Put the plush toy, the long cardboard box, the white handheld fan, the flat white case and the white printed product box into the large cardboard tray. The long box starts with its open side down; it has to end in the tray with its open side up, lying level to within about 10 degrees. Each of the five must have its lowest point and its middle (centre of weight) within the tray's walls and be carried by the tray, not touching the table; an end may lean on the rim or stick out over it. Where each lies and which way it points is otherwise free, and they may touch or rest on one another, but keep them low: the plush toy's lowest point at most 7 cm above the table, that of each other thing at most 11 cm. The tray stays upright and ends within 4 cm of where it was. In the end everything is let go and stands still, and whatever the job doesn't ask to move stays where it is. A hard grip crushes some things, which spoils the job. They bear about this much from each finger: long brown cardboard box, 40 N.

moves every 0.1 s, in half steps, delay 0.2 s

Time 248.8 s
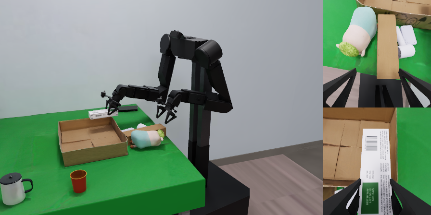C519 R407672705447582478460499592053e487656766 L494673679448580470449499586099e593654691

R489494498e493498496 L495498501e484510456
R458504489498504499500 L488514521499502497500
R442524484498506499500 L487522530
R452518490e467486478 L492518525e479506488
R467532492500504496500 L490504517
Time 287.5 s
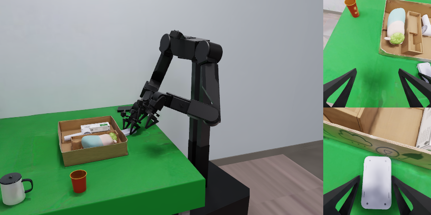C519 R440699692457584466437499578073e470648781 L468660632445577468450500586098e562641623

R495498497500502500491
R497498498500500500491
R498498499500500500491
R500498500500500500495
R500500500500500500495
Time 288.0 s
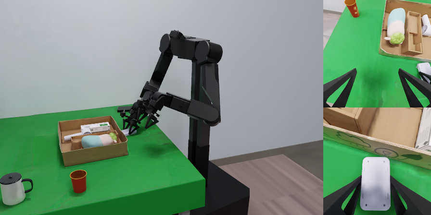C519 R440699692457584467438499578063e470648781 L468660632445577468450500586098e562641623

R500492500500500500495
R501484503500500500506
R505464503
R506446501
R504420498494496506500
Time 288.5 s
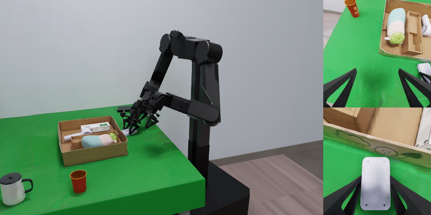C519 R441698693459586469439499579063e469647781 L468660632445577468450500586098e562641623

R501406494492496509500
R499398490489496510500e483488509
R502398489489494510500e484488504
R502422492490496506500
R493438496491498507500
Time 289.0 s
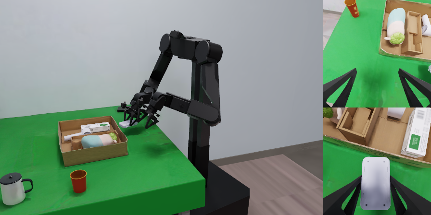C519 R442681693457584467439499579063e467646782 L468660632445577468450500586098e562641623

R492462498496500507500
R493476496497498505500
R498484496
R495484497
R497484498
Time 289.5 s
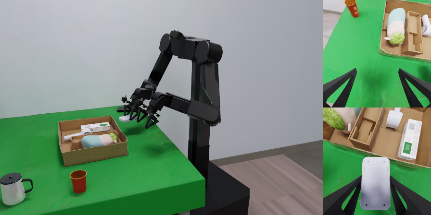C519 R442675693455582466439499579063e466645783 L468660632445577468450500586098e562641623

R497484498
R498488499
R501494498
hold
hold
hold
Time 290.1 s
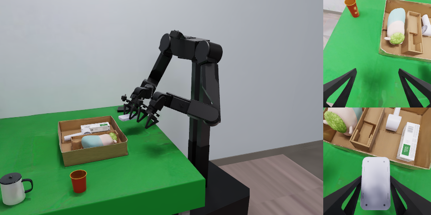C519 R441673693454581464438500579063e464644782 L468660632445577468450500586098e562641623

hold
R490498497500502500500
R482498494500504500500
R459498487501510498500
R441504482502514497500
R412500472501520498500
R396498467502524497500
R388500466502526497500
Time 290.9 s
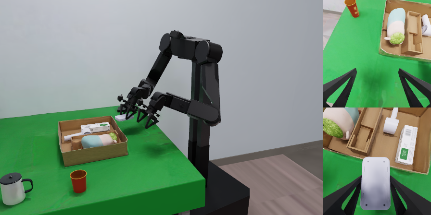C519 R432672689453582468443500582063e461642777 L468660632445577468450500586098e562641623

R388502466502526497500
R406518475503524495500
R420532478503522495500
R446554489503516495500
R465568496503512495500
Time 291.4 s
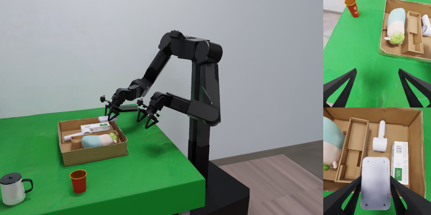C519 R408673681449583477458500591063e454639764 L468660632445577468450500586098e562641623

R485580505504508493500
R499586506502506492500
R507584509501504494500e536526486
R512582512504504493500
R515572514504506493500
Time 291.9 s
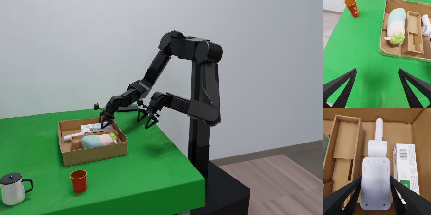C519 R401685679448582477460500592063e456640758 L468660632445577468450500586098e562641623

R510552511503504495500
R509534508501504494500
R511528504501504494500
R511522504
R512520503
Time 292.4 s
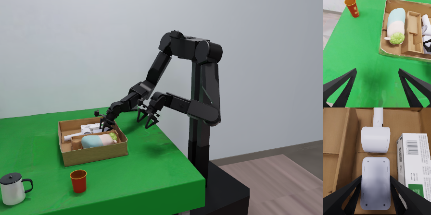C519 R402694680448583480462499592063e459642756 L468660632445577468450500586098e562641623

R511516504
R511516504
R511516504
R511516504
R510514503
R506510501
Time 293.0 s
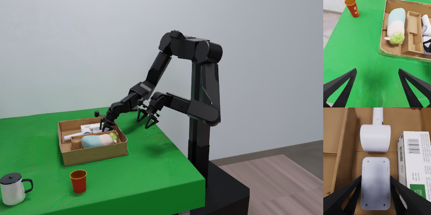C519 R402695680448583480462499593063e460642756 L468660632445577468450500586098e562641623

R502504501
hold
hold
R500500500498500499514
R500500500498500499513
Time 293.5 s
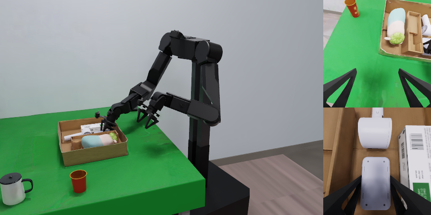C519 R403696680449584481463499593063e460643755 L468660632445577468450500586098e562641623

R502500501500500500509
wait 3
R502496501
R501490503
R502470504
R503452506
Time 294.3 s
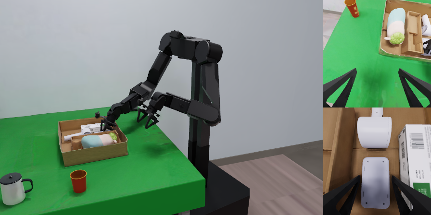C519 R403696680450584480463500593075e460643756 L468660632445577468450500586098e562641623

R498426508
R498410508
R503398506498494508500
R508396510495494509500
R517406531494492510524
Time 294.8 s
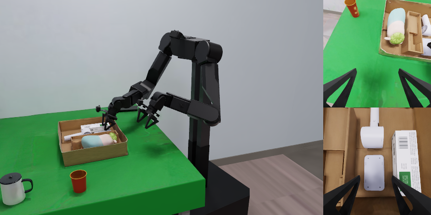C519 R407683684453586482464500593075e458642762 L468660632445577468450500586098e562641623

R528420551495490513524
R543442574495488513514
R562468588495486509500
R568470593497486510500
R563460590496488511500
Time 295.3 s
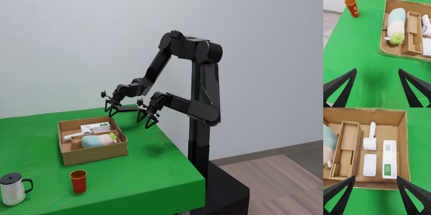C519 R414667698448581475458501591099e458639779 L468660632445577468450500586098e562641623

R554458578494488510500
R548464572493490508500
R530470552497494505500
R520476533498496503500
R505482512e510496518
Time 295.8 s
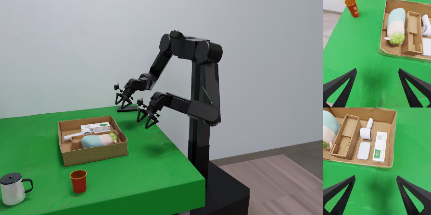C519 R427662717445578469451500587099e465637801 L468660632445577468450500586098e562641623

R502490508
R497494505
R496492502
R496492502
R496492502
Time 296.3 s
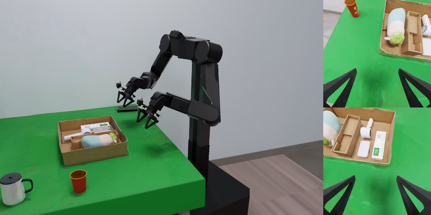C519 R428660718445577468450501587099e467637805 L468660632445577468450500586098e562641623

R497494501
R497496501
R497496501
R499498502
hold
hold
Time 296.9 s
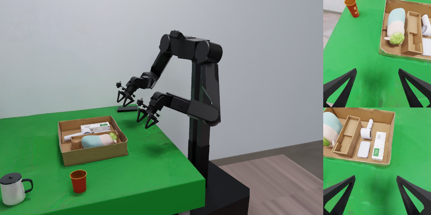C519 R428660718445577467450501587099e467637805 L468660632445577468450500586098e562641623

hold
hold
hold
hold
hold
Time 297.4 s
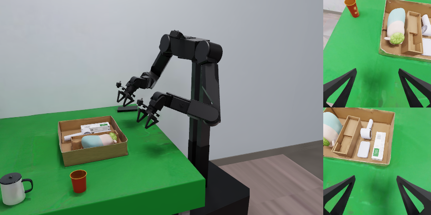C519 R428660718445577468450501587099e467637805 L468660632445577468450500586098e562641623

hold
hold
hold
hold
hold
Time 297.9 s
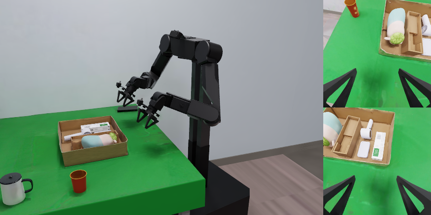C519 R428660718445577468450501587099e467637805 L468660632445577468450500586098e562641623

done
